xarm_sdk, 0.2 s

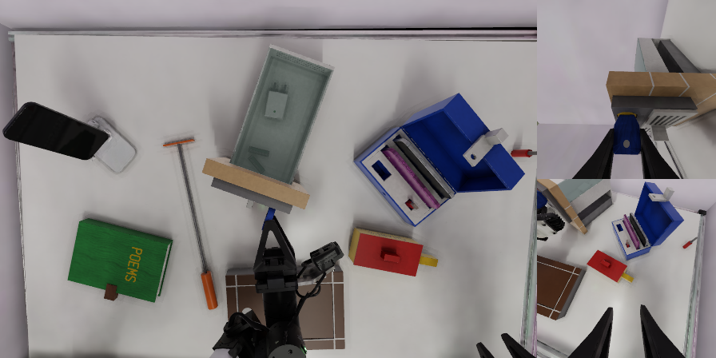R 253 -323 197, 63 23 -74, 34 -94 0, 36. L 422 13 143, 99 12 -1, -1 -2 -100, 31. Camera 537 8 599, -8 2 -100, 0 -100 -2
right.set_servo_cartesian([252.7, -323.2, 196.7, -179.6, -41.9, 19.7])
right.set_gripper_position(322)
left.set_servo_cartesian([421.6, 13.5, 142.7, -90.8, -1.0, -83.3])
left.set_gripper_position(283)

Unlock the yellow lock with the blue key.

right.set_servo_cartesian([252.6, -323.1, 196.9, -179.7, -42.0, 19.8])
right.set_gripper_position(327)
left.set_servo_cartesian([419.8, 17.1, 143.1, -87.7, 5.2, -83.6])
left.set_gripper_position(177)
